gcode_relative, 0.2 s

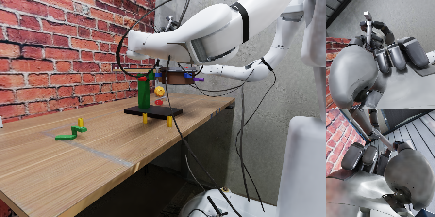R 489 13 456, -18 98 8, -88 -12 -47, 10, tips -59 -152 225, -58 -170 224, -30 -140 134, -6 -137 139, 10 -146 127. L 513 29 415, 8 -46 88, -18 -88 -44, 9, tips -54 161 214, -53 178 215, -28 153 120, -7 157 116, 12 161 110. Camera 28 820 242, 52 -83 -22, -85 -53 0

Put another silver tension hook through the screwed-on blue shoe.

T1 G91 G1 X-0.5 Y-0.6 Z0.3 A0.0 B0.0 C0.0 S0.0
T2 G91 G1 X-0.3 Y-0.1 Z0.2 A0.0 B0.0 C0.0 S31.5
T2 M100 (thumb) -5.5 -8.7 3.6
T2 M100 (index) -4.2 10.1 3.2
